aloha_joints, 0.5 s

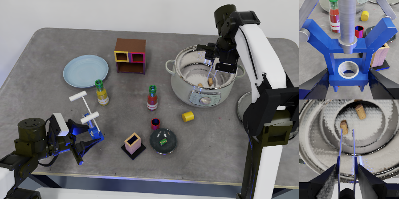R joints 8 120 124 -70 8 -159, 498 -254 184, 38 -7 -92, 21 98 1, 28. L joints -8 48 12 4 40 23, 224 154 104, 52 -74 -42, -81 -58 1, 46. Camera -78 -30 726, 58 2 -81, 5 -100 1
[-0.146, 0.829, 0.201, 0.070, 0.706, 0.409, 0.52, 0.137, 2.094, 2.164, -1.213, 0.135, -2.782, 0.32]

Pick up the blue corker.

[-0.146, 0.829, 0.201, 0.070, 0.706, 0.409, 0.00, 0.112, 2.115, 2.148, -1.159, 0.126, -2.849, 0.27]
